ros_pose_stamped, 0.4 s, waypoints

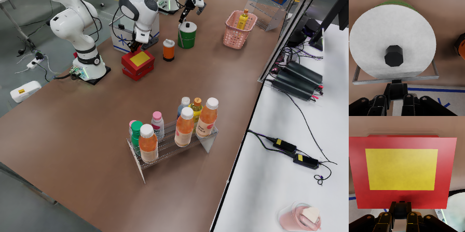R 206 -353 163, -45 9 -89, -19 -98 0, 19. L 307 90 183, -41 -5 -91, 13 -99 -1, 21. Camera 867 -1152 877, -24 54 -81, 88 47 5
right_pose: {position: {x: 0.2062, y: -0.3533, z: 0.1632}, orientation: {x: -0.967, y: 0.092, z: 0.236, w: 0.022}}
right_gripper: {position: 0.0192}
left_pose: {position: {x: 0.3068, y: 0.0898, z: 0.1832}, orientation: {x: 0.975, y: 0.062, z: -0.211, w: 0.010}}
left_gripper: {position: 0.0212}

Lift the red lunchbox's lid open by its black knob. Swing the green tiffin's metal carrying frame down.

right_pose: {position: {x: 0.2457, y: -0.3567, z: 0.1713}, orientation: {x: -0.927, y: 0.089, z: 0.364, w: 0.032}}
right_gripper: {position: 0.0000}
left_pose: {position: {x: 0.2549, y: 0.0898, z: 0.1512}, orientation: {x: 0.997, y: 0.066, z: -0.039, w: 0.006}}
left_gripper: {position: 0.0004}
